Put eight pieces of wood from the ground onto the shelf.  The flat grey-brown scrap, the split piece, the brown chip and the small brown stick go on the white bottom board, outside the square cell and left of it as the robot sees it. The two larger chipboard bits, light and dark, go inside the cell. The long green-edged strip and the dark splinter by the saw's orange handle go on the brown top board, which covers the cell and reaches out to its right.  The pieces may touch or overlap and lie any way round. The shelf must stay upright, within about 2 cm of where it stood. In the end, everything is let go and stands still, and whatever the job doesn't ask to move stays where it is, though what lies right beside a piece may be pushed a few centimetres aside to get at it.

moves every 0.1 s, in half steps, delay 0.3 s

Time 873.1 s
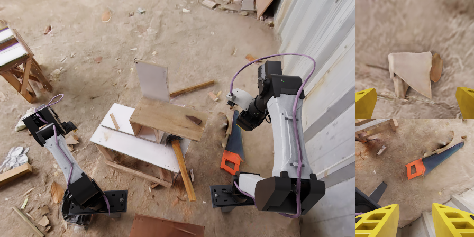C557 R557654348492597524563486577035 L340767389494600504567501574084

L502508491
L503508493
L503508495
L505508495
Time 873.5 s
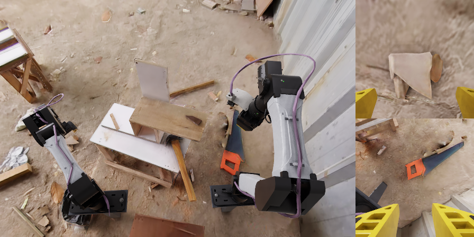C557 R557654348492597524563486577035 L340767389494600504568501574084

L505506497
hold
hold
hold
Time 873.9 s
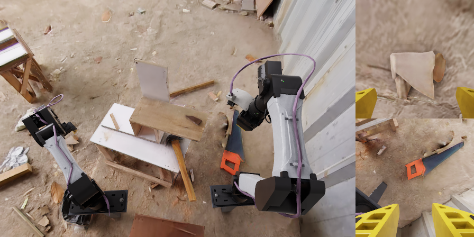C557 R557654348492597524563486577035 L340768388495600503568501573084

L497512497
L491524496500502500500
L489538496
L485544499
L487536505
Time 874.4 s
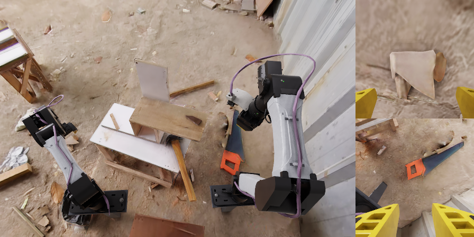C557 R557654348492597524563486577035 L340770388495600503568501573084

L488526509
L490514510
L492508510
L494502510
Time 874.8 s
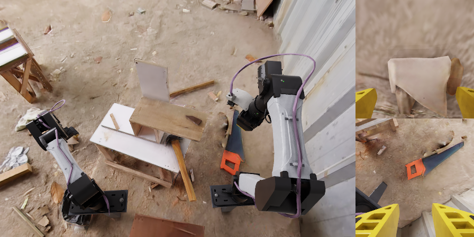C557 R557654348492597524563486577035 L339778386496600502568501573084

L494500508
L495500505
L495500507
L495500505
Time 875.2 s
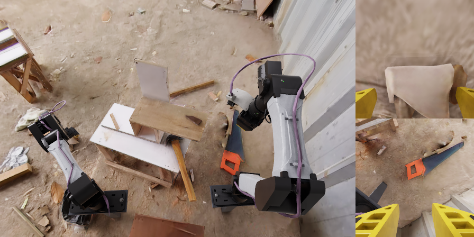C557 R557654348492597524563486577035 L339779387496600503569501573084

L495500505
L495500505
L495500505
L497500505
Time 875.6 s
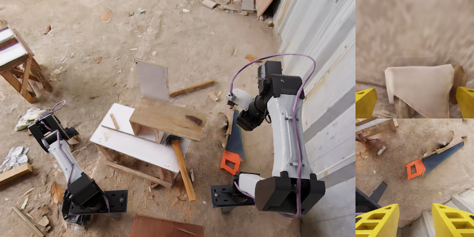C557 R557654348492597524563486577035 L339779387496600502569501573084

hold
hold
hold
L500500500500500500467
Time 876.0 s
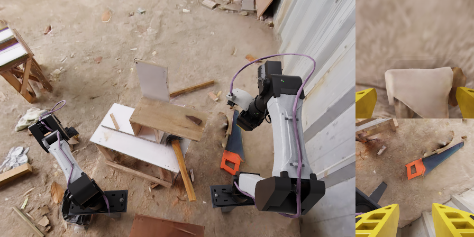C557 R557654348492597524563486577035 L338779387495600503569501573084

L500500500500500500467
L500500498500500500481
L500498498498500500489
L502498498498500500489
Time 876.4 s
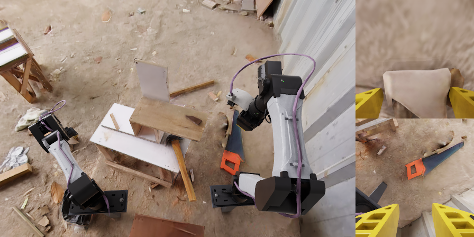C557 R557654348492597524563486577035 L338780388496600504569500573063

L502498498498500500489
L500488498
L498478498
L497458503
L495440505
L495408503
L493378506
L485364516
L477364526508500508490
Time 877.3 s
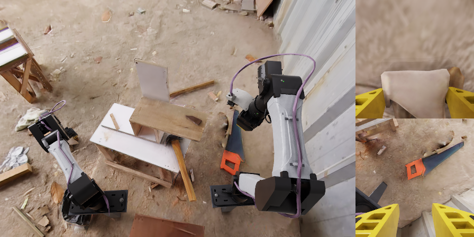C557 R557654348492597524563486577035 L340779386497600502569500573063

L479398523508500506490
L488434511
L495460505
L498466502
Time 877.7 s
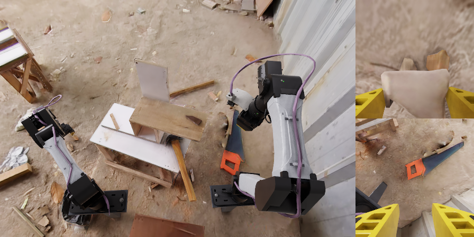C557 R557654348492597524563486577035 L338765388496600503569500573063

L497466503
L495466505
L493464506
L490464510
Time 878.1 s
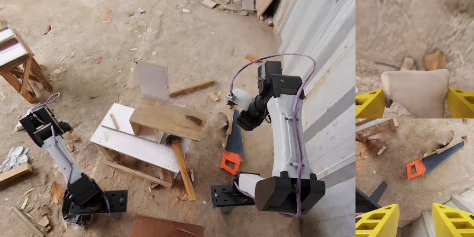C557 R557654348492597524563486577035 L339764387497600503569500573063

L490472510
L495486505
hold
L505512495
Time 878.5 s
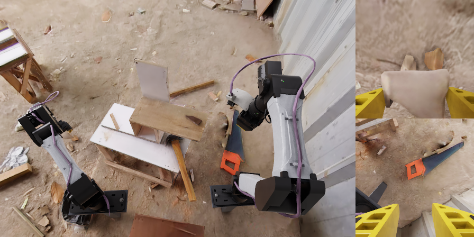C557 R557654348492597524563486577035 L338760388496600504569500573063

L503510497
L502508498
L502508500
L502508500
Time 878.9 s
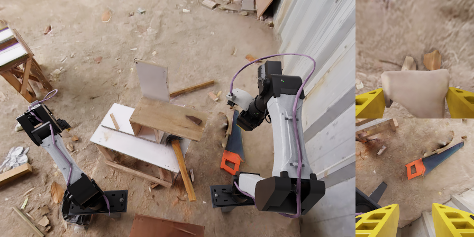C557 R557654348492597524563486577035 L338759388496600504569500573063

L502508498
L502508500
L502508500
L502508500
L513490501
L526474504
L553434509498512500490
L566384522503520503490
L576336544508536506490
L581316558512546508490
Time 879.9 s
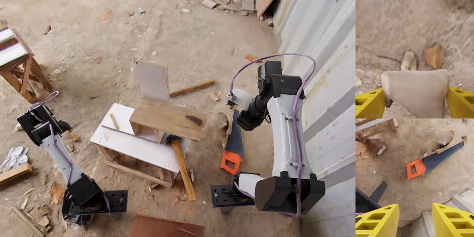C557 R557654348492597524563486577035 L342761384500600499569501573063

L589322548509554504490
L600340525502560500490
L608358508495564497490
L613364503493568497490
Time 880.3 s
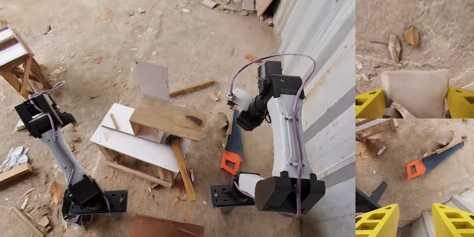C557 R557654348492597524563486577035 L354736392496600504581501558063

L624368503495570497490
L630368502495570497490
L641378499497570497490
L649388497497568497490
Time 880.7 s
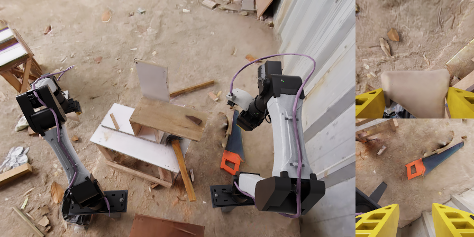C557 R557654348492597524563486577035 L369716395497600505595502530063

L657404495499564496490
L664418492501560496490
L665440487501552496490
L665456485501544496490
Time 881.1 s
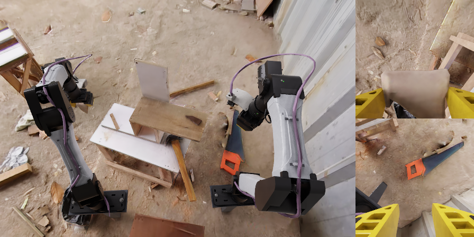C557 R557654348492597524563486577035 L391699398497600505600503496063

L641482489503530495490
L617502492505520497490
L585530493505508497490
L562546502509500496490
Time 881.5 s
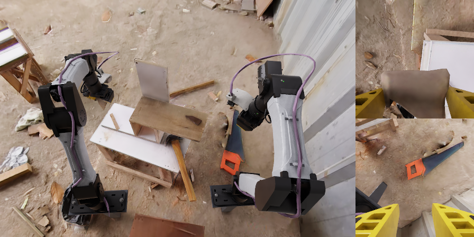C557 R557654348492597524563486577035 L417693398499600506595503470063

L538552506509496496490
L527552510509496496490
L519542510507498496490
L518538506
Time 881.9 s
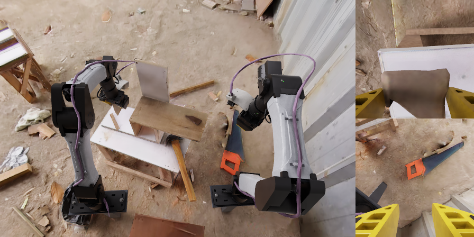C557 R557654348492597524563486577035 L428702394500600503594502465063

L517528502503500497514
L516520500502500498512
L515512503500500498509
L513510501
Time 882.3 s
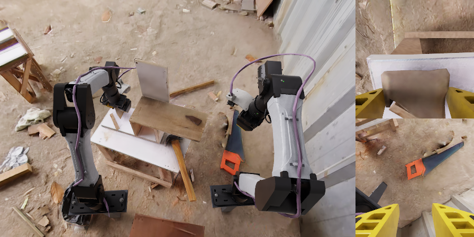C557 R557654348492597524563486577035 L428707394500600506594502467065

L512510499
L512510499
L510510500
L508508500
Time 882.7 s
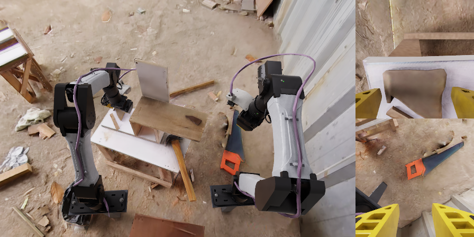C557 R557654348492597524563486577035 L429707395500600507594502467074

L504504501
hold
L502498502
L502498502
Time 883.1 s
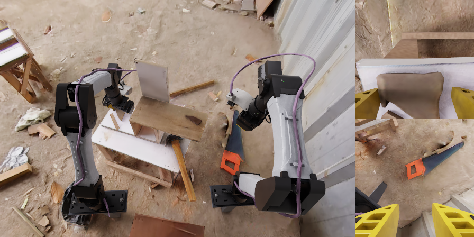C557 R557654348492597524563486577035 L430709394500600506594502467074

L502498502
L502498502
hold
hold
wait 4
